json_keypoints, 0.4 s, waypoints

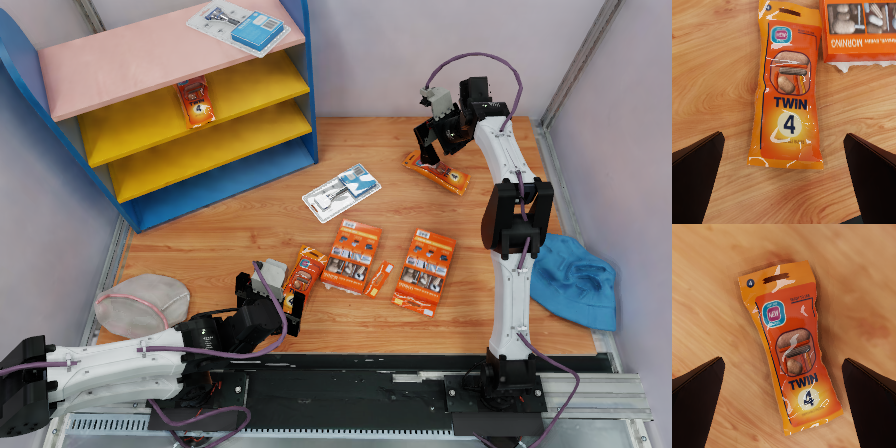R 574 -229 97, 47 40 -78, 63 -78 -1, 89. L 174 138 87, 81 -31 -49, -34 -94 3, 90. Camera -159 0 965, 51 2 -86, 1 -100 -2
{"right": {"points": [517.4, -277.2, 190.8, 539.8, -187.0, 97.2, 609.0, -271.8, 95.9]}, "left": {"points": [76.1, 174.6, 146.5, 154.8, 86.1, 88.6, 192.3, 189.0, 85.8]}}

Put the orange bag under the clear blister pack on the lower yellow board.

{"right": {"points": [537.4, -290.7, 180.1, 548.4, -197.8, 87.0, 628.3, -273.4, 86.0]}, "left": {"points": [59.0, 174.8, 122.9, 135.3, 86.0, 62.0, 175.1, 188.5, 61.8]}}
